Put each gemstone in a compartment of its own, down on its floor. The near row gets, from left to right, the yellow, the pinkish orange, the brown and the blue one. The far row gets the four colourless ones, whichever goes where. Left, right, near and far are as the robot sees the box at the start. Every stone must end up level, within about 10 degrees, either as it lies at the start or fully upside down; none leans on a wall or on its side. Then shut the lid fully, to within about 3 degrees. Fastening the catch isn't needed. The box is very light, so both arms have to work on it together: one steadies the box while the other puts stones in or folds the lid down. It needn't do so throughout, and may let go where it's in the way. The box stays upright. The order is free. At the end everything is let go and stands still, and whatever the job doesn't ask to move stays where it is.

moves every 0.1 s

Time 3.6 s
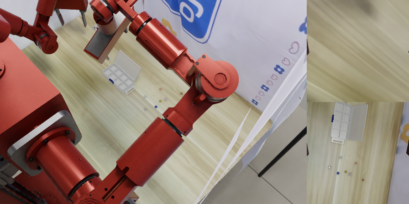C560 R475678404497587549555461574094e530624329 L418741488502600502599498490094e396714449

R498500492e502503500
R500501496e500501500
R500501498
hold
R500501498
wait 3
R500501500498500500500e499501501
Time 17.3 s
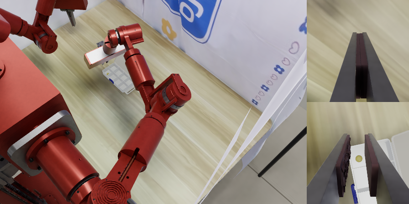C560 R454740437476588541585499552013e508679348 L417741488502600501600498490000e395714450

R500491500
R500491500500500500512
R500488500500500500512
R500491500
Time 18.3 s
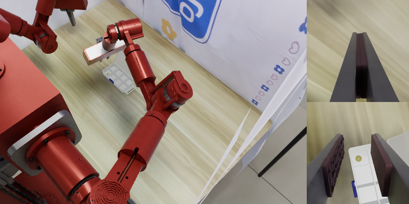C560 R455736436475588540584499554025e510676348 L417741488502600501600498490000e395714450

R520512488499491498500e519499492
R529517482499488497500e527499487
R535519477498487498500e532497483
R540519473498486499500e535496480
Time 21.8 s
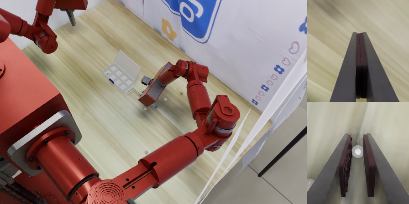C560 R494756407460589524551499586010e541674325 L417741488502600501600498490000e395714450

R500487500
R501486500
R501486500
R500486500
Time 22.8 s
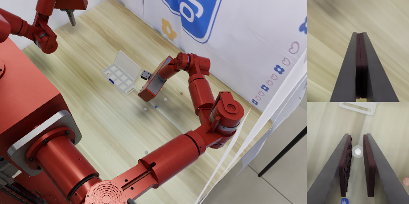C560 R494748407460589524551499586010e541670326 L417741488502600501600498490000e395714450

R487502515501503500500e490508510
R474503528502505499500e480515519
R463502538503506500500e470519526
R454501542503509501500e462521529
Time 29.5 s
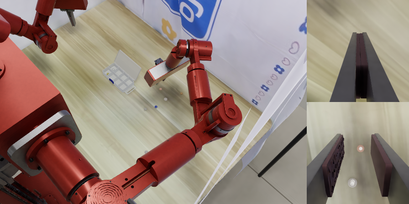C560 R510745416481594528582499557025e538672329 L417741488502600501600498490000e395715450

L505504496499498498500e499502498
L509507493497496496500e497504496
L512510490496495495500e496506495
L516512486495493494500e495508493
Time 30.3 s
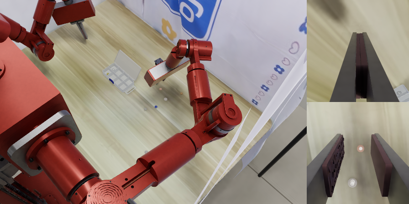C560 R510745416481594528582499557025e538672329 L432749474523596484597480517000e391721444

L524509466485488491500e490512487
L524506463484487492500e490512486
L522502462482487494500e490511486
L521498462481487494500e490510487
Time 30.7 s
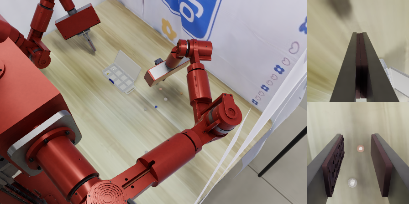C560 R510745416481594528582499557025e538672329 L442751458538586467588477542000e387725439

L518495462481488495500e489510486
L515493463481489496500e490509487
L513491467481490497500e491508488
L510490470483492498500e492506490
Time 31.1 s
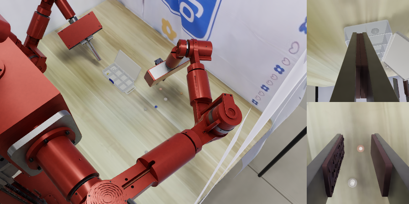C560 R510745416481594528582499557025e538672329 L449747443549572451578488561000e383729433

L508490475485493499500e493505491
L506491480487494500500e495504493
L504492485491496500500e496503495
L502495492495498500500e498502497
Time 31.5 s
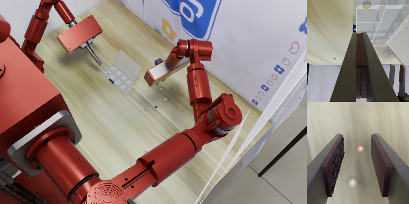C560 R510745416481594528582499557025e538672329 L451744436554563444573498568000e380731430

L500499498e500500499
hold
hold
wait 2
R500506500 L501504498
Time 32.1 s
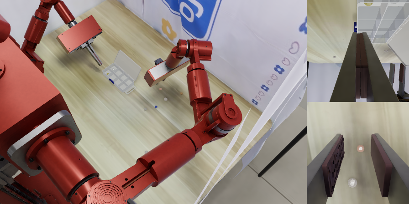C560 R510745416481594528582499557025e538672329 L451744435554562443573499569000e380731430

R501512500 L502507497500501499500
R501509501 L501505498e488504506
R500510500 L502507497e484505507
R500513500 L502512496
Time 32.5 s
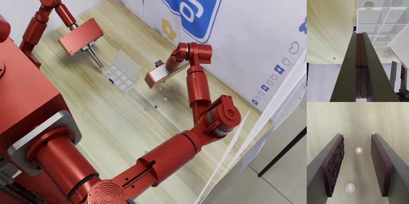C560 R510748416481594529582499557025e538674329 L452746434554562443573498568000e376732431

R500509500 L501509497
R500509500 L501505498
R501512500 L502505498e489502506
R501509499 L501504499e487502509
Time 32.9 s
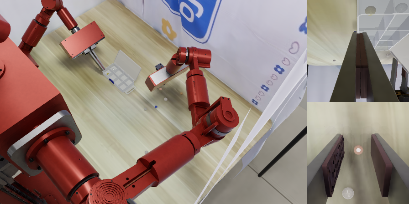C560 R510753416481594529582499557025e537677329 L453749433555561443573498568000e373733431

R500509500 L499504500
R501511501 L501504498
R500510500 L501504498
R500507500 L501503499
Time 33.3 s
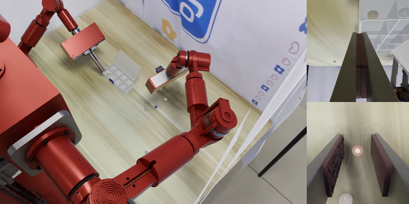C560 R510757416481594529582499557025e536679329 L453751432554561443573499568000e371734432

R500505500 L501503499e492501506
R500504500 L501503499e490501507
R500503500 L501505499
L502506498
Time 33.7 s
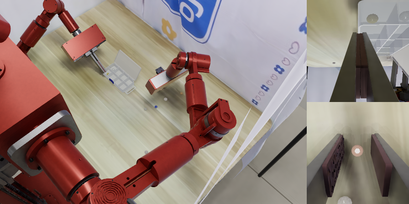C560 R511759416481594529582499557025e536679329 L454752432555561443573499568000e369734433

R500501500500500500482 L500504499
R500501500500500500482
hold
hold
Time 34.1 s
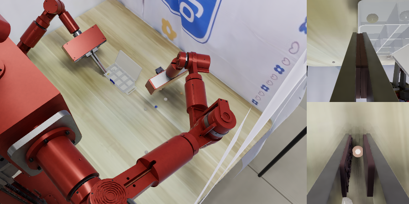C560 R510759417481594529582499557009e536679329 L455752431555561443573498568000e369734433

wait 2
R500497500
R500494500
R500490500
R500489500 Le495500506
R500490500 Le494500506
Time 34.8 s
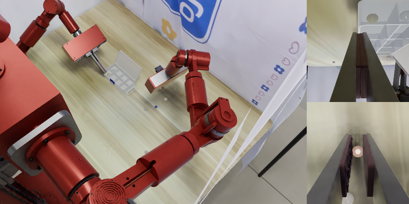C560 R510756416481594528582499558009e536678329 L455752431555560443573498568000e368734434

R500490500
R500493500
R500494500
R500493500
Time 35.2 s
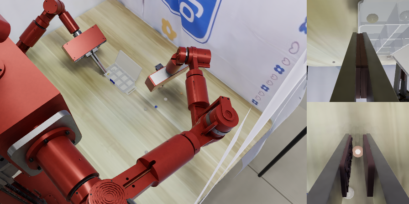C560 R510753416481594528582499558009e537676329 L455752431555560442573498568000e368734434

R500493500
R500494500
R500495500
R499495500
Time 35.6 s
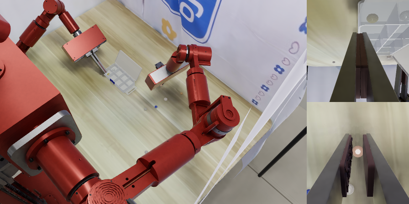C560 R510751416481594528582499558009e537675329 L455752431555560442573498568000e368734434

R500495500
R500496500
R500497500 Le496500504
R499497500 Le496500505
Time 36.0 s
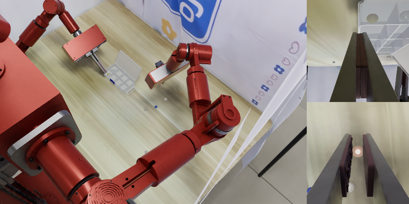C560 R510749416481594528582499558009e538674329 L455752431555560442573498568000e367734435

R500497500
R500497500
R500497500
R499497500
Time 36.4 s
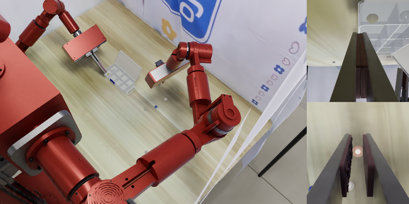C560 R510748416481594528582499558009e538673329 L455752431555560442573498568000e367734435

R499497500
R500497500
R500498500
R500498500
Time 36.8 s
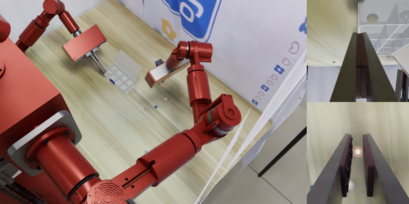C560 R510747416481594528582499558009e538673329 L455752431555560442573498568000e367734435

R500497500
R500497500
R499498500
R499499500
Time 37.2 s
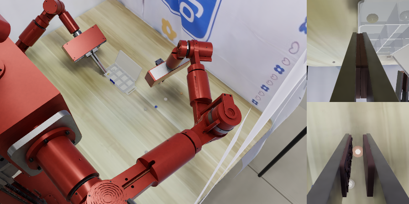C560 R510746416481594528582499558009e537673329 L455752431555560442573498568000e367734435

hold
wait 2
R486502502500499500500e494503505
R450507506499495501500e480511517
R412508509500492501500e464517528
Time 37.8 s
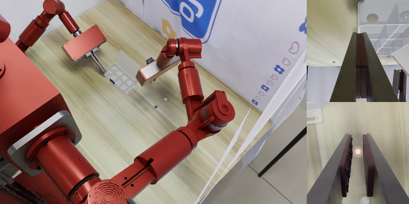C560 R496747418480594527579499561009e532675333 L455752431555560442573498568000e367734435

R394504507502491501500e456520530
R402497504503491502500e457517525
R433495501502494502500e469510516
R474498500e488504506
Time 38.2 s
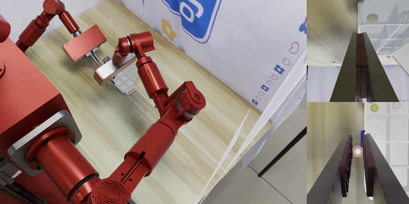C560 R461746420474593528572499569009e518681343 L455752431555560442573498568000e367734435

R496500500
hold
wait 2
R501501503
R501501506
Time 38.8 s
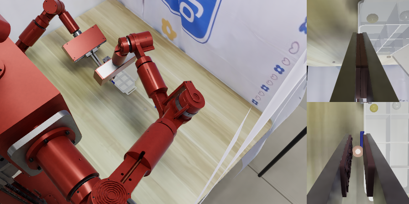C560 R462747421475593527573499569009e517681343 L455752431555560442573498568000e367734435

R500502509
R499503511
R499504511
R500504511500501500500
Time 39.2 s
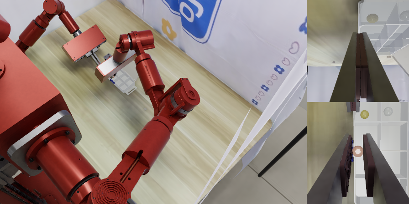C560 R462748425475593527573499568009e513680345 L455752431555560442573498568000e367734435

R500504511
R500504510
R500504507
R499504504
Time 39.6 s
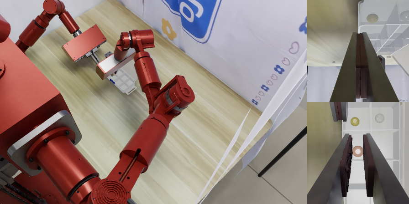C560 R462750429475593528573499568009e510680347 L455752431555560442573498568000e367734435

R499506501
R500508500
R500506500
R500503500
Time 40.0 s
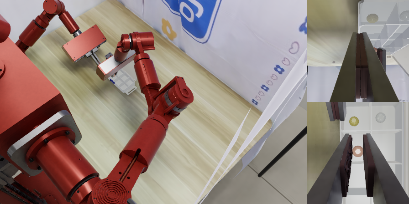C560 R462752429475593528574500568009e509681347 L455752431555560442573498568000e367734435

R499501500500500500505
R499500500500500500505
hold
hold
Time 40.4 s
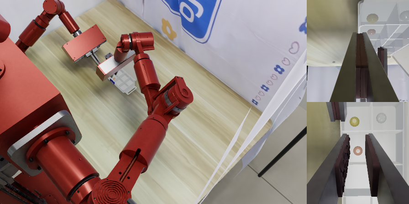C560 R462753429475593528573499568014e509681347 L455752431555560442573498568000e367734435

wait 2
R500497500
R500494500
R500490500
R501487500
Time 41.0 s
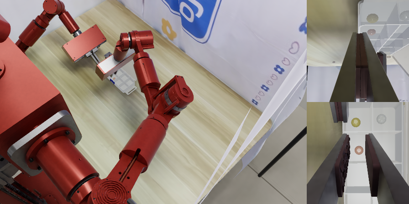C560 R462750429475593528573499568014e510680347 L455752431555560442573498568000e367734435

R501490501
R500491500
R499488500
R500490500
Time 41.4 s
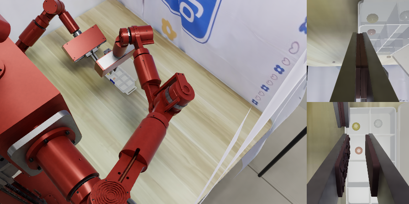C560 R462746429475593528573499568014e510678348 L455752431555560442573498568000e367734435

R500490500
R500487500
R500490500
R500491501
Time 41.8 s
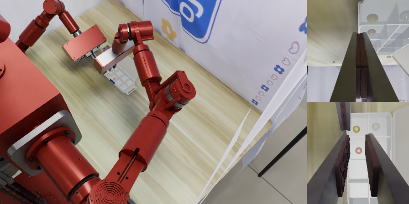C560 R462741429475593528573499568014e511675348 L455752431555560442573498568000e367734435

R500488500
R500490500
R500490500
R500487500
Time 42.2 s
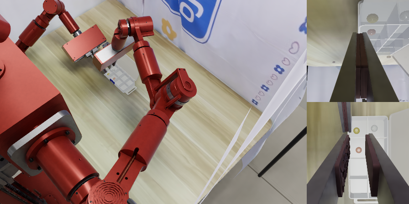C560 R462737429475593528573500568014e511673348 L455752431555560442573498568000e367734435

R500491500
R500491500500500500511
R500487500500500500511
R500490500
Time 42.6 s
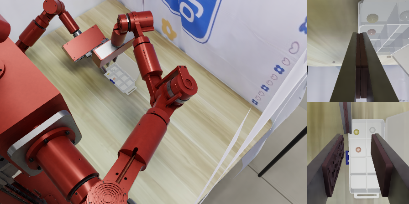C560 R462732429475593528573499568025e511670349 L455752431555560442573498568000e367734435

R500496500
hold
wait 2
R515505498500501499500e508500496
R556514493498502497500e528496487
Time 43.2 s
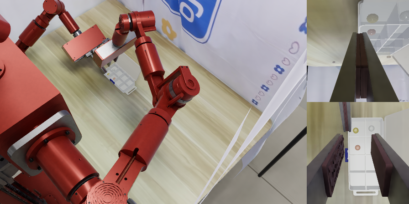C560 R467733428475593527573500568025e515669346 L455752431555560442573498568000e367734435

R601521484495504496500e547491475
R628520473495507496500e557487463
R630512464496509497500e556484456
R610505463497509498500e544484459
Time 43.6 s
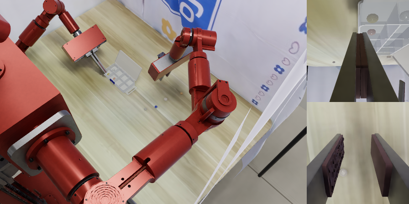C560 R519740415483596522580500560025e536665333 L455752431555560442573498568000e367734435

R569501474499506499500e527490472
R525500490e510496489
R504500499
R500499500
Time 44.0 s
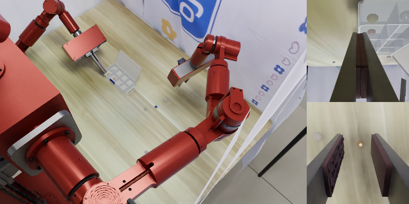C560 R531740410485596523582500557025e542662326 L455752431555560442573498568000e367734435

hold
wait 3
R500506500
R501512500
R501511500
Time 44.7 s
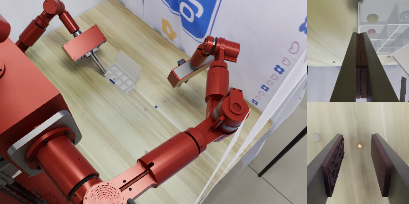C560 R531742411485596523582499557025e542663326 L455752431555560442573498568000e367734435

R501512500
R500513500
R500511500
R500511500
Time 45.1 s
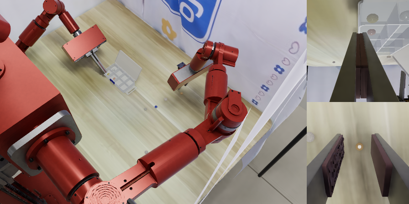C560 R531747411485596523582499557025e541666327 L455752431555560442573498568000e367734435

R500513500
R500512500
R500511500
R500513500
